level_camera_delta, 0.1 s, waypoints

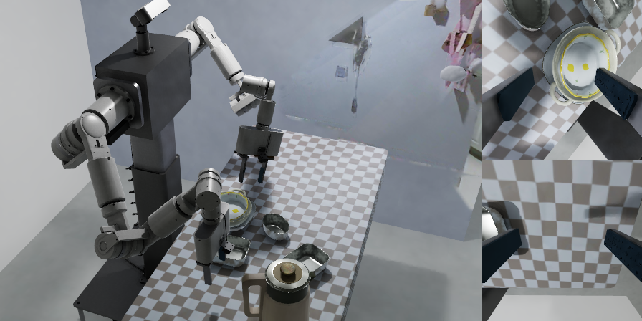R -73 1152 1138, 3 100 -1, -35 0 -94, 94. L 36 1133 1545, -20 92 -32, -86 -32 -38, 69. Camera 1280, 0 56 83, 100 0 0

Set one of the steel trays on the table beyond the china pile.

R500500500500500500500 L510500510500500500501
